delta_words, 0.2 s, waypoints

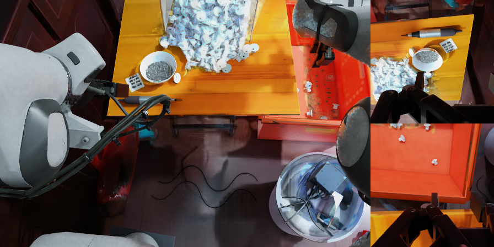R 333 758 523, 0 100 0, -6 0 -100, 49. L -227 534 314, 6 89 46, -99 -1 14, 88. Camera 810, -8 92 39, 100 9 0

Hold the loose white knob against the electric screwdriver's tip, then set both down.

R left 3 up 1 tipaway 0 close 1 L down 2 away 2 cw 1 open 1
